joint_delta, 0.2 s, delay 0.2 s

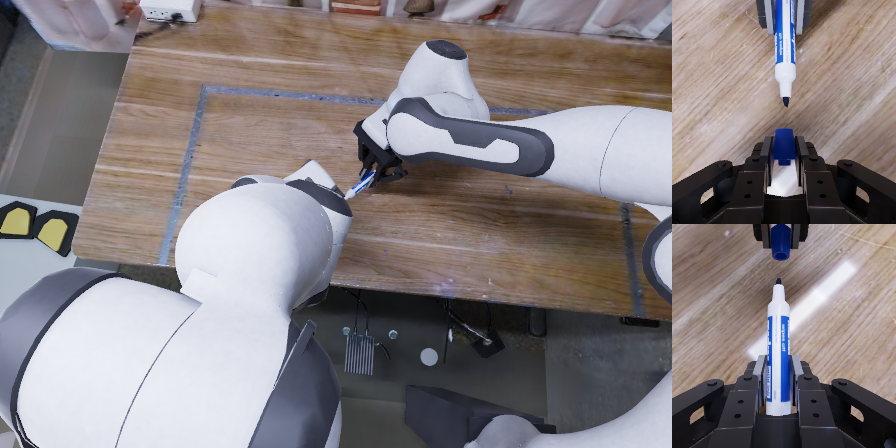R joints -20 50 50 -102 -18 126 -147, 530 69 72, -31 29 -91, 70 71 -1, 17. L joints -25 8 9 -149 -90 167 71, 443 157 74, 30 -30 -90, -71 -71 0, 17. Camera 148 108 934, 30 3 -95, 9 -100 0

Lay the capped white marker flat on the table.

R502501504498499502506483 L497505496507502502492484
